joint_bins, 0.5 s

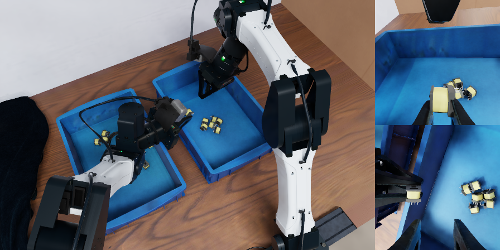R joints -11 124 119 -87 -25 -29, 417 -264 180, 7 42 -90, 31 -87 -38, 25. L joints -37 134 84 31 38 18, 409 -201 119, 20 -94 -27, -98 -18 -11, 15. Camera -16 12 834, 47 -24 -85, -46 -89 0

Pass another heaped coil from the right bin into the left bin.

130 110 76 167 154 92 67 146 83 88 84 121 159 25
